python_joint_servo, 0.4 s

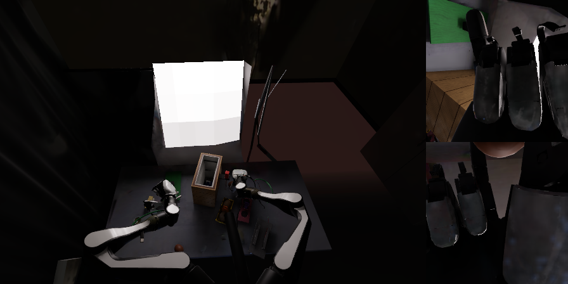R joints -29 -87 82 -82 -49 46, 535 -76 28, 11 34 -93, -96 27 -1, 66, tips 15 115 75, 16 25 82, 19 75 9, 38 72 0, 53 70 -9. L joints 26 -32 24 83 59 15, 340 355 201, 0 45 -90, 100 -6 -2, 53, tips 27 -114 71, 28 -35 74, 21 -77 4, 37 -74 -6, 52 -73 -17. Camera -126 69 1165, 67 -1 -74, 0 -100 1
right.servo_j([-0.505, -1.522, 1.427, -1.424, -0.862, 0.803])
right.gripper.move(0.066)
right.move_thumb(0.015, 0.115, 0.075)
right.move_index(0.016, 0.025, 0.082)
right.move_middle(0.019, 0.075, 0.009)
right.move_ring(0.038, 0.072, 0.000)
right.move_little(0.053, 0.070, -0.009)
left.servo_j([0.449, -0.557, 0.415, 1.455, 1.030, 0.268])
left.gripper.move(0.053)
left.move_thumb(0.027, -0.114, 0.071)
left.move_index(0.028, -0.035, 0.074)
left.move_middle(0.021, -0.077, 0.004)
left.move_ring(0.037, -0.074, -0.006)
left.move_little(0.052, -0.073, -0.017)

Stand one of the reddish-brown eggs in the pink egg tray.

right.servo_j([-0.518, -1.548, 1.447, -1.438, -0.860, 0.810])
right.gripper.move(0.060)
right.move_index(0.016, 0.026, 0.082)
left.gripper.move(0.060)
